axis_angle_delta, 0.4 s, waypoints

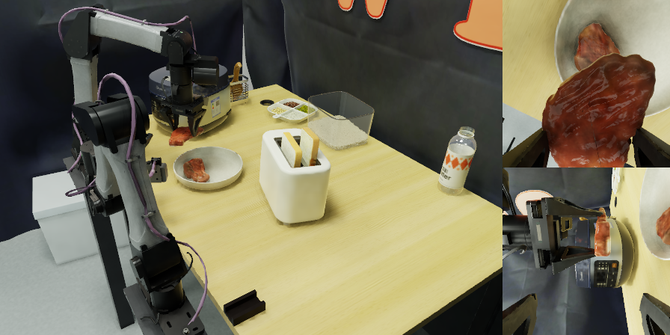R 116 51 159, 86 51 0, 0 0 -100, 73. L 245 124 150, -3 1 -100, 56 -83 -2, 58. Camera -150 -873 697, 44 72 -54, 85 -53 0

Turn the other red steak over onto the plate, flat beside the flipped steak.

right position: 1.8 0.5 -0.5; rotation: -0.05 -0.09 0.99 3.0; gripper: 7.4
left position: -0.2 0.7 1.8; rotation: -0.32 -0.80 -0.52 2.3; gripper: 5.4
